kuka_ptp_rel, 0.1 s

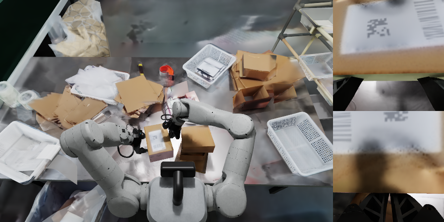R joints 20 -70 -30 -86 57 30 59, 384 31 200, -20 26 -94, 95 27 -12, 4. L joints 119 64 -80 -124 -86 -19 -19, 348 167 197, 22 -50 -84, -97 -23 -11, 82. Camera -149 24 1281, 56 2 -83, 2 -100 -1

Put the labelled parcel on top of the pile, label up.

R: PTP_REL {A1 1.68, A2 2.02, A3 0.32, A4 -1.80, A5 0.84, A6 1.53, A7 0.04}
L: PTP_REL {A1 -1.62, A2 0.60, A3 -1.02, A4 0.49, A5 -1.15, A6 0.59, A7 -2.61}
